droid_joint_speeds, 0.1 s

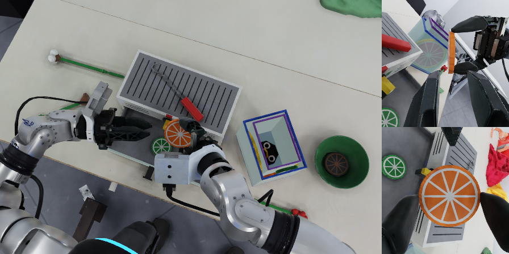R joints -90 -51 67 -35 26 45 23, 275 57 164, 37 69 -62, 66 28 70, 61. L joints -9 65 7 -7 -89 43 -48, 256 128 160, 39 -92 0, -65 -27 71, 26. Camera 135 -28 827, 24 11 -96, 44 -90 0

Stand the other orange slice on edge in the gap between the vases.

[0.00, 0.00, 0.00, 0.00, 0.00, 0.00, 0.00, 0.33, -0.20, -0.22, -0.21, -0.14, 0.00, -0.02, 0.35, 0.68]
